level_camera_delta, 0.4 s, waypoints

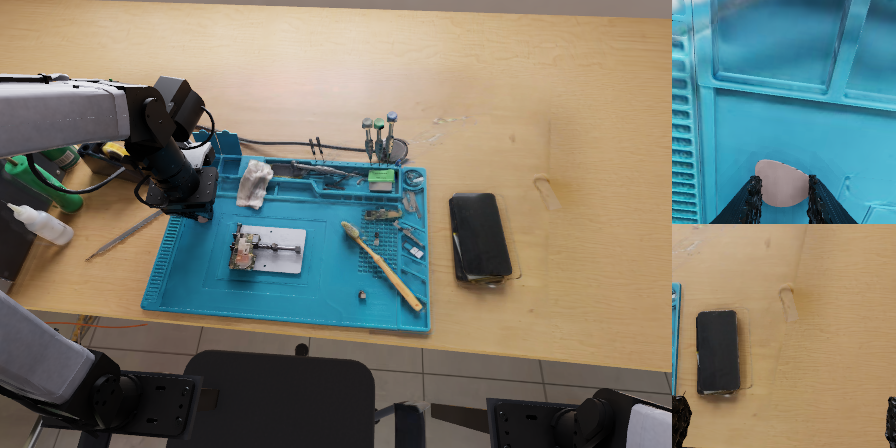R 361 248 214, 2 88 47, 100 2 -7, 94. L -254 544 289, 0 100 -3, 100 0 4, 25. Camera 557, -3 90 44, 100 3 0

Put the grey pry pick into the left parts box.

R500500500 L498456530513506501494
